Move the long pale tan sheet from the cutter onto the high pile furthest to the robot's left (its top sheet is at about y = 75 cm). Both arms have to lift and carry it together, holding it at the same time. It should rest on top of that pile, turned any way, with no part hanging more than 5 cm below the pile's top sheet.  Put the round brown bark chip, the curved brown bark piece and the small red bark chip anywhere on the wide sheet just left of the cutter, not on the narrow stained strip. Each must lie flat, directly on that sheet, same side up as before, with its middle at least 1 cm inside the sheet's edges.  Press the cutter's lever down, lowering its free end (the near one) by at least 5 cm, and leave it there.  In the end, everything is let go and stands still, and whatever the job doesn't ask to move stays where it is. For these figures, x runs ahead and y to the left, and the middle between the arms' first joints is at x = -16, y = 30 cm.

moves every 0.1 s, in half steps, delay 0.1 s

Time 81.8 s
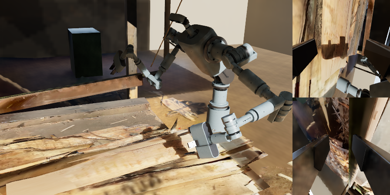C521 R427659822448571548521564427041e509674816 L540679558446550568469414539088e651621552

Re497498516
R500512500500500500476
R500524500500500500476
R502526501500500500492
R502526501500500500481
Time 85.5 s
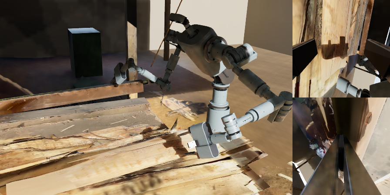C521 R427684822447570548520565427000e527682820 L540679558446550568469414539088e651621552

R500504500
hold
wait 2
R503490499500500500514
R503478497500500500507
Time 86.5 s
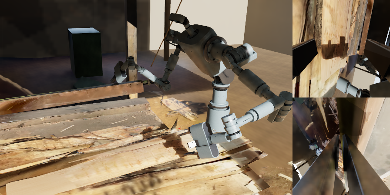C521 R428679821448571548521565427022e524681818 L540679558446550568469414539088e651621552

R507476487500500500517
R507476486
R507476487
R507476487
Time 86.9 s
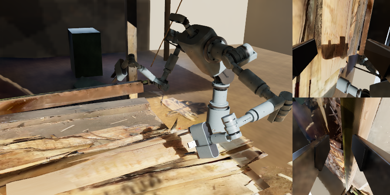C521 R430674818449571548521565427040e521680815 L540679558446550568469414539088e651621552

R506478489
R506480489499498502521
R508478488500498500521
R509476486500500500505e490494473
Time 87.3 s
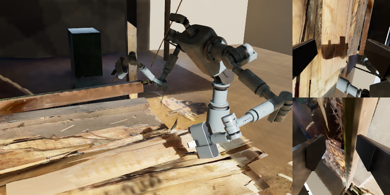C521 R431669816448571548522565427061e519679812 L540679558446550568469414539088e651621552

R506480489e495496473
R503492492
hold
hold
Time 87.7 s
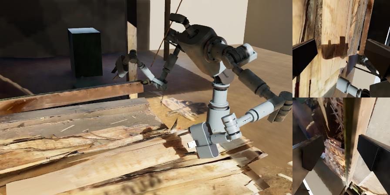C521 R432667814447571547521565427061e518678810 L540679558446550568469414539088e651621552

hold
hold
hold
hold
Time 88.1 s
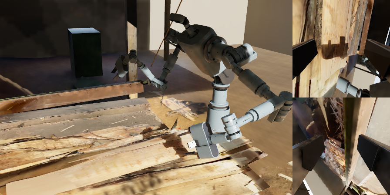C521 R432667814447571547521565427061e518678809 L540679558446550568469414539088e651621552

hold
hold
hold
hold
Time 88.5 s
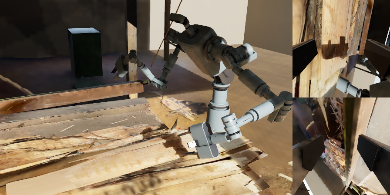C521 R432667814447571547521565427061e518678809 L540679558446550568469414539088e651621552

hold
hold
hold
hold
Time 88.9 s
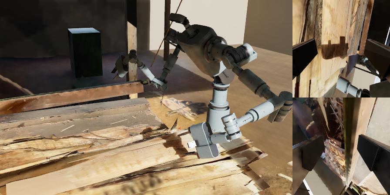C521 R432667814447571547521565427061e518678809 L540679558446550568469414539088e651621552

done
